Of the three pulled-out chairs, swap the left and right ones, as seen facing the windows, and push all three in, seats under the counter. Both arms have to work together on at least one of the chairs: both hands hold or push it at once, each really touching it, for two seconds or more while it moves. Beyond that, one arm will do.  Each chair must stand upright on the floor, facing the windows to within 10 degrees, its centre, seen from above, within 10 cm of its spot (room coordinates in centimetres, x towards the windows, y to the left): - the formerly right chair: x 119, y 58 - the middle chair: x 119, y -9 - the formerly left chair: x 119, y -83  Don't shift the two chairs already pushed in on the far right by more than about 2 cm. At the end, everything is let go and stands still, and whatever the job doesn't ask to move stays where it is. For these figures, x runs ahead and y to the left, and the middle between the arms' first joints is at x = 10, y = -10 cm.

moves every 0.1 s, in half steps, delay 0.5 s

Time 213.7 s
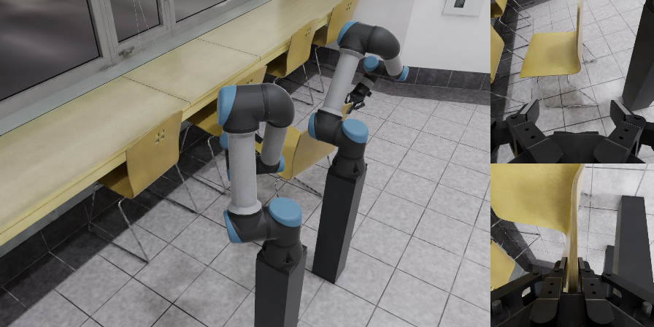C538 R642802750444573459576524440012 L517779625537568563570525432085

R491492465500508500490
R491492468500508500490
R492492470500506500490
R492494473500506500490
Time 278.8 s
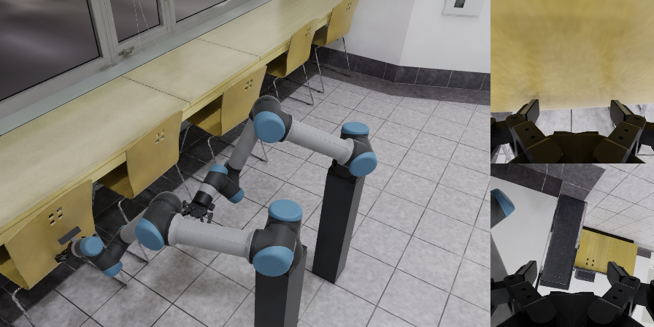C538 R446814541459537417591521465084 L309859554434561544556500583085

L521450479
L521448479
L521448479
L520450480
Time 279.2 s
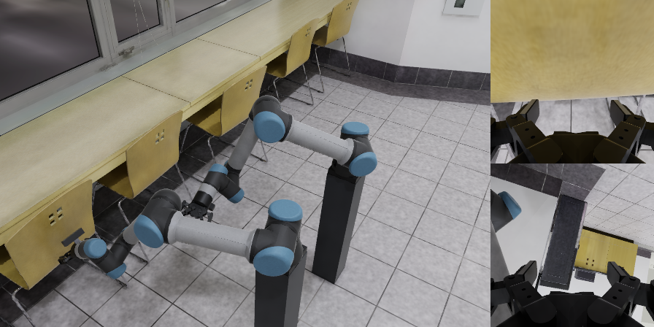C538 R446814541459537417591521465084 L313859551435561544556500583085

L521452479
L523454478
L524454476
L524454476
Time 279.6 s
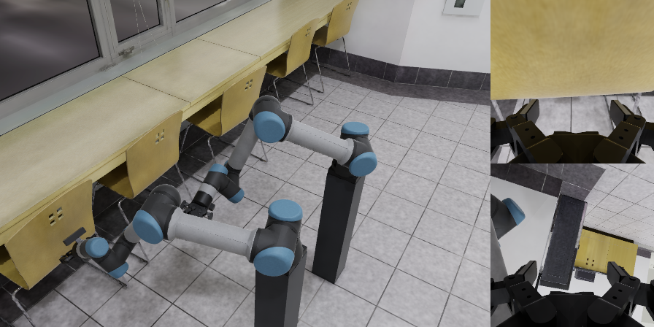C538 R446814541459537417591521465084 L317854549435561544556500583085

L526454475
L526454475
L526454475
L524456476
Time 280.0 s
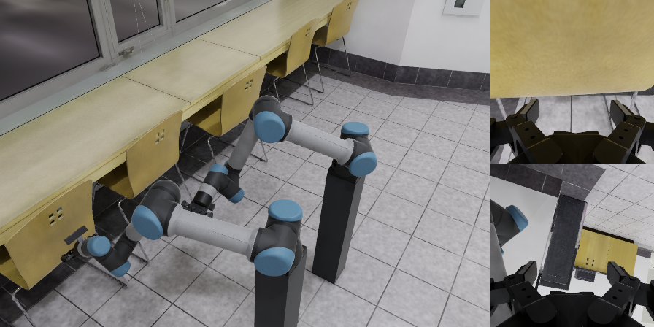C538 R446814541459537417591521465084 L320850547435561544556500583085

L517464483
L509472486
L503478492
L498484494
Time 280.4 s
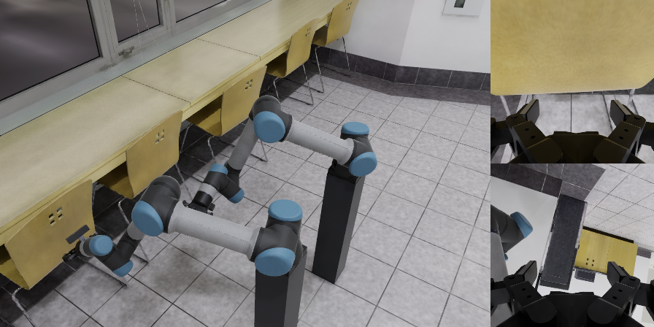C538 R446814541459537417591521465084 L324846544435561544556500583085

L496486495
L496490498
L497496500
hold
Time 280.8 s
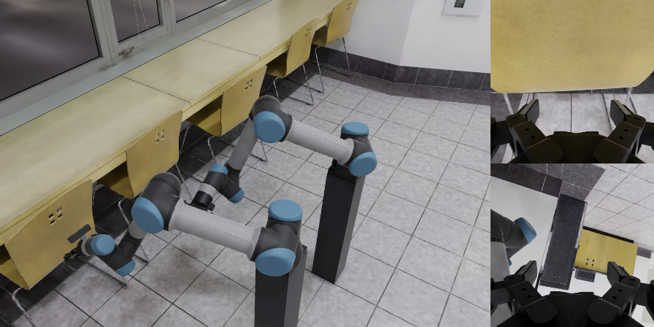C538 R446814541459537417591521465084 L326843542435561544556500583085

hold
hold
hold
hold
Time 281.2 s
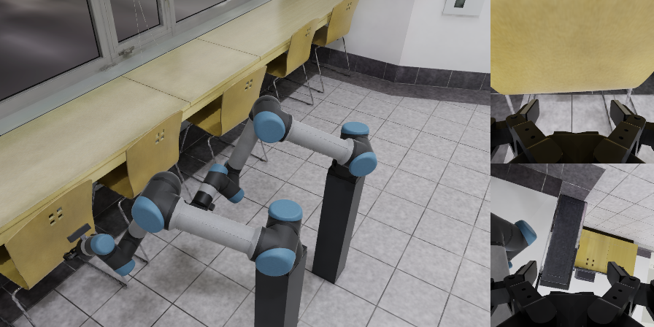C538 R446814541459537417591521465084 L326841542434561545556500583085

L500504500
L501504502
L501506502
L503506500
L503506500
L501504502
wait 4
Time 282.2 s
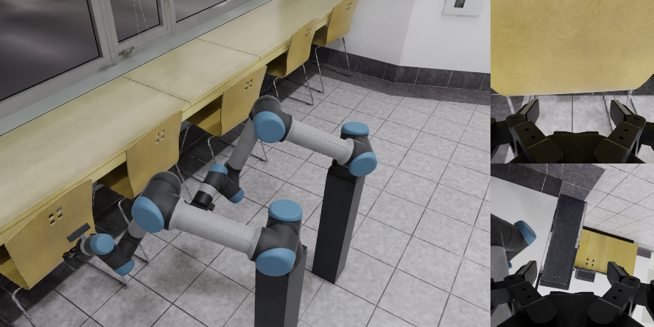C538 R446814541459537417591521465084 L326841542434560545556500583085

hold
hold
hold
hold
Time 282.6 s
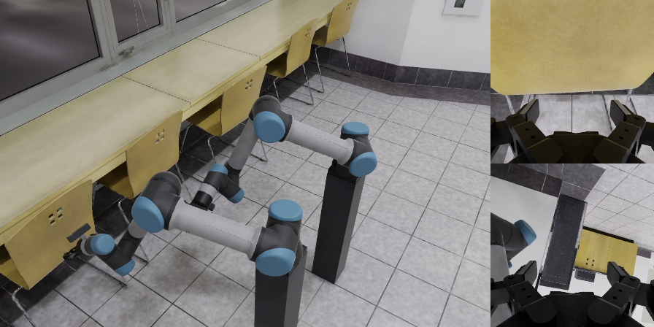C538 R446814541459537417591521465084 L326841542434561545556500583085

done
